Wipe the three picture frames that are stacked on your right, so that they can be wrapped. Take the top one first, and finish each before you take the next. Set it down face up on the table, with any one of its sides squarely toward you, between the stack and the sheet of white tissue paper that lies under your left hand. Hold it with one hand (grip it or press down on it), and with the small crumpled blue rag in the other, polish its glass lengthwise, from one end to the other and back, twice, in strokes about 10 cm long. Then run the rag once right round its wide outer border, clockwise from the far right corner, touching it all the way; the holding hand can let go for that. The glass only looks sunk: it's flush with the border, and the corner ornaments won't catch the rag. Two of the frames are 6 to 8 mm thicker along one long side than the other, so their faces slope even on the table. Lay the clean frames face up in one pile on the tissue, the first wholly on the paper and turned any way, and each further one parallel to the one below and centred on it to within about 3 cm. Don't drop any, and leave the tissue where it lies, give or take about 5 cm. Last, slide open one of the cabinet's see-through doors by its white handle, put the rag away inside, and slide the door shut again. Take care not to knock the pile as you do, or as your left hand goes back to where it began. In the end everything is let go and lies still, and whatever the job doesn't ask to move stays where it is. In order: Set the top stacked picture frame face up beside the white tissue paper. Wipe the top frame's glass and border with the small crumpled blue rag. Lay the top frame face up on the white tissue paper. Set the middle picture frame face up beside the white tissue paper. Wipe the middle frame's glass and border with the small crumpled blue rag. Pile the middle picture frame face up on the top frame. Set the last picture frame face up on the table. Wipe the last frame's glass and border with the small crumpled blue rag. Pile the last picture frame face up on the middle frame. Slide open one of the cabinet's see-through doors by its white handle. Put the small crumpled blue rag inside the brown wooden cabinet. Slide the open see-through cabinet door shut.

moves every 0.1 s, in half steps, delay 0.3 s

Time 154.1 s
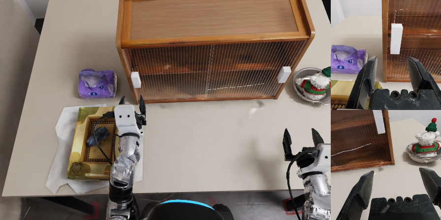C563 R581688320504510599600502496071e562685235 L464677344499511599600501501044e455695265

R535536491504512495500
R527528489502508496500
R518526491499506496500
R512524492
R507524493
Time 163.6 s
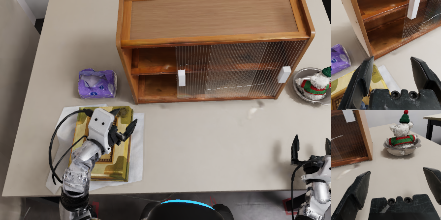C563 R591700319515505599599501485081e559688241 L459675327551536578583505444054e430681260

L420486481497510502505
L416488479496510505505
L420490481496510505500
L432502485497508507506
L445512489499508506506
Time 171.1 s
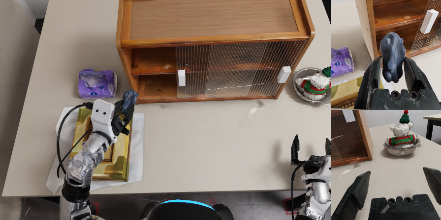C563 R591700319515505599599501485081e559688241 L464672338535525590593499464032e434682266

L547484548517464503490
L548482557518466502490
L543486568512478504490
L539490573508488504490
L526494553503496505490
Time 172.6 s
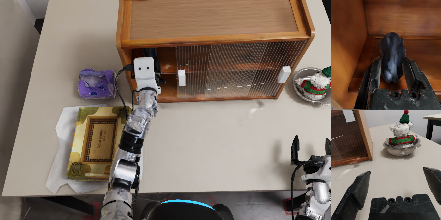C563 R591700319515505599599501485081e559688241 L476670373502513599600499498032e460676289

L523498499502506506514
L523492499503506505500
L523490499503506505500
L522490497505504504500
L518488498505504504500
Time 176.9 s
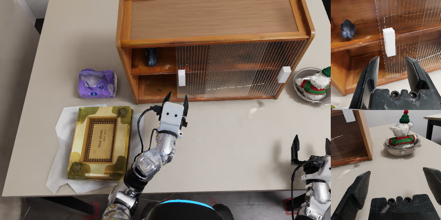C563 R591700319515505599599501485081e559688241 L496675344523511597596511476039e458689276

L513508549
L512504547
L511500534
L508498523
L505496511500502500478
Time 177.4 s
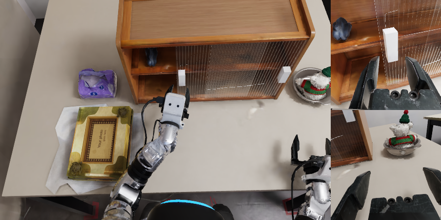C563 R591700319515505599599501485081e559688241 L498678353523511597596511476039e460688279

L503492505501502502478
L501490502503502501488
L503490501
L503490501
L503490501
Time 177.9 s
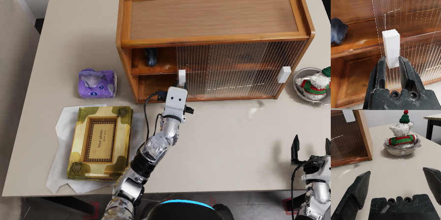C563 R591700319515505599599501485081e559688241 L499679355523512597596511476018e461686281

L487492502502498499500
L472492502501494497500
L448492501500488493500
L426498501499482491500
L413500503499478491500
L415500502499480491500
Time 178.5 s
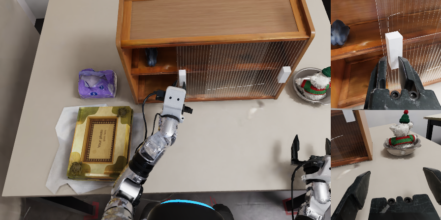C563 R591700319515505599599501485081e559688241 L496677355522511597597510477017e459686280

L420500498499482491500
L420502498499482491500
L422500499499482491500
L422500499499484491500
L436500497498488494500
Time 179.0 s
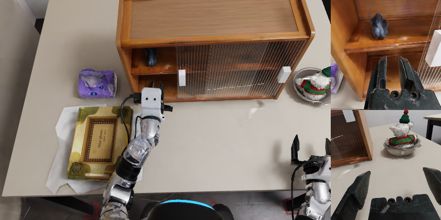C563 R591700319515505599599501485081e559688241 L478677356508510599600505492017e453688277

L448502498498494494500
L468502499
L480504499
L489504498
L492506498
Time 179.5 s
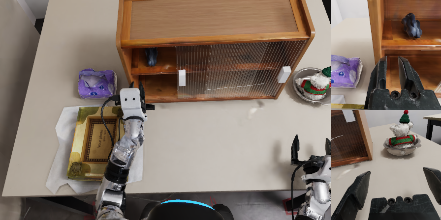C563 R591700319515505599599501485081e559688241 L465677356500511599600502500017e449688274

L493506497498498501516
L496506498498498501516
L496506498500498500509
L497504499
hold
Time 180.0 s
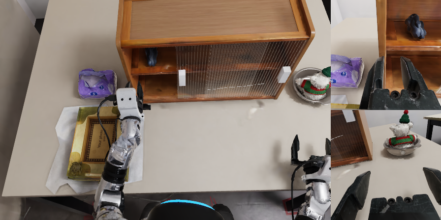C563 R591700319515505599599501485081e559688241 L464677356500511599600501500031e448688274

hold
hold
L501500490
L499500481
L501492466
L499488460
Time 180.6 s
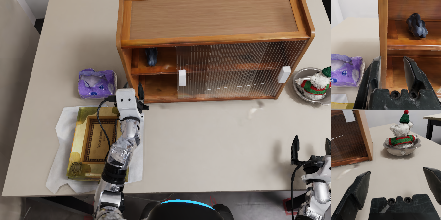C563 R591700319515505599599501485081e559688241 L464678356499511599600501500032e448689273

L499488469
L499486474
L498488475
L499490474
L498490479
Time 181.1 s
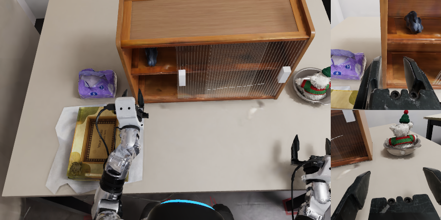C563 R591700319515505599599501485081e559688241 L464676349500510599600501500032e447690269

L499492484
L497494485
L497494485
L499494484
L498494487
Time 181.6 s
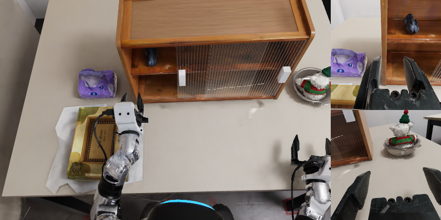C563 R591700319515505599599501485081e559688241 L464674344500510599600501500032e446691267

L497498492
L497500495
L498502497
hold
L497504499
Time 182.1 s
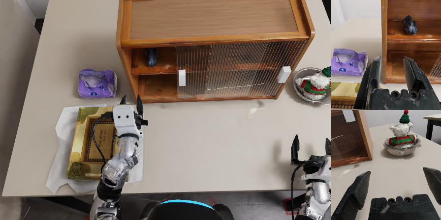C563 R591700319515505599599501485081e559688241 L464673342500510600600501500032e446691267

L497504499
hold
hold
hold
hold
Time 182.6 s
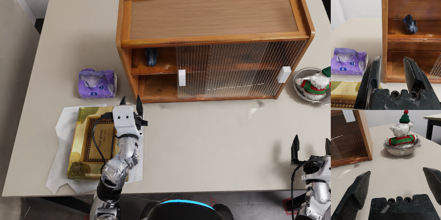C563 R591700319515505599599501485081e559688241 L464673342499510599600501501032e446691267

L514502500498502501500
L531502499
L559504499499506503500
L578506498501510504500
L585506501502510506500
L586510503500510507500
L585510508500510507500
L585510513500512507500
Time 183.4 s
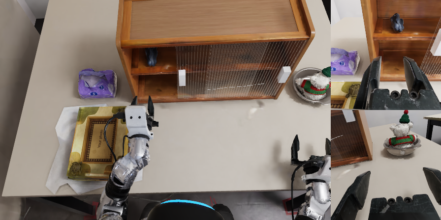C563 R591700319515505599599501485081e559688241 L475674342504511599600502496032e451692269

L582510522502512506500
L572510529502512506500
L550508522502510506500
L535506527501506504500
L528502532
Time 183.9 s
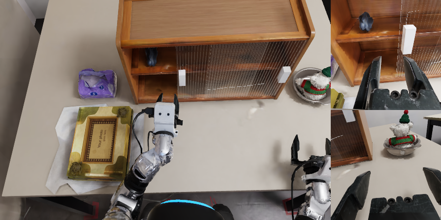C563 R591700319515505599599501485081e559688241 L492676346511511599599506488032e459691274

L525498534503504501500
L520500523
L515496519
L512494518
L512492518
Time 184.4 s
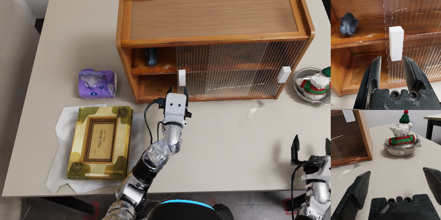C563 R591700319515505599599501485081e559688241 L497678352514512598599507485032e463688278

L511492517
L510490515
L507488514
L507488514
L508488509503502501481
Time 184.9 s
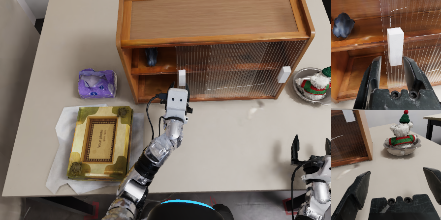C563 R591700319515505599599501485081e559688241 L498679355514512598599508485032e464687280

L508488504503502501481
L504488502504500499490
L502488503504498499494
L502488503503498501493
L502488503503500501493
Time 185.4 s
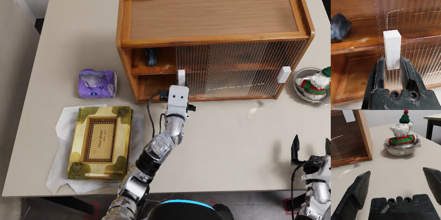C563 R591700319515505599599501485081e559688241 L499679357515513598598507483021e464686281

L502488503503500501504
L502488503
L501488502
L501488502
L502488503
L502488503
L501488502
L501488502
L502488503504500499514
L502488503504500499505
L502490503
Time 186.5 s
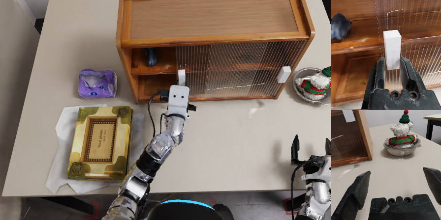C563 R591700319515505599599501485081e559688241 L499679357515513598598507484021e465686281

L502494503
L501498504501500502490
L498500504500500500490
L482500502500500500495
L468500502500498500495
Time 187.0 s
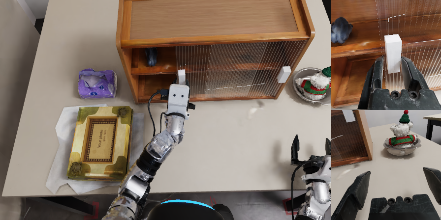C563 R591700319515505599599501485081e559688241 L499677358515511598598508484022e464685281

L443500502501492497495
L429500502499488496505
L416500501498486494500
L413500500498484494500
L413500500498484494500
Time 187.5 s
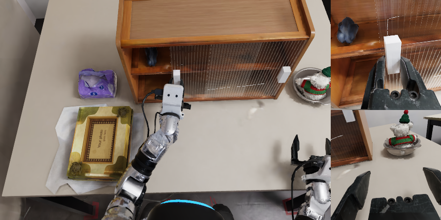C563 R591700319515505599599501485081e559688241 L492677358513510599599507486021e461686280

L415500499498484494500
L416500501498486494500
L418500500500486493500
L432500500499490496500
L444500499501494497500
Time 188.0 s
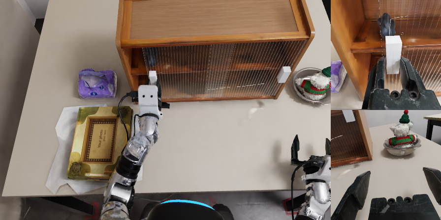C563 R591700319515505599599501485081e559688241 L475677358504511599600503496020e454687277

L466502499
L477502498
L487502499
L489502498
L489502498499496498514
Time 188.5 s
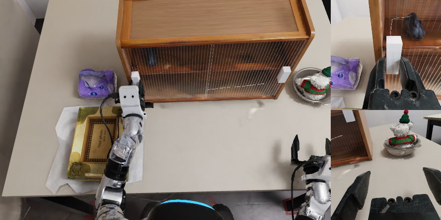C563 R591700319515505599599501485081e559688241 L465677358501511599600501499019e449687275

L487502499499496498514
L487502499500496500509
L483502499499494503500
L483502499499494503500
L483502499499494503500
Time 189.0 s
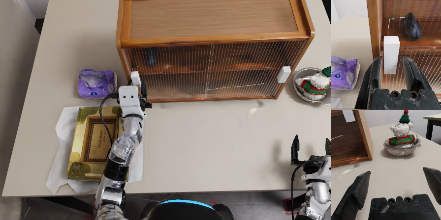C563 R591700319515505599599501485081e559688241 L466677358503511599600500497031e449688275

L482500491499494503500
L482500481499494503500
L486496464
L502494453
L503494464
L506492469
L506494472
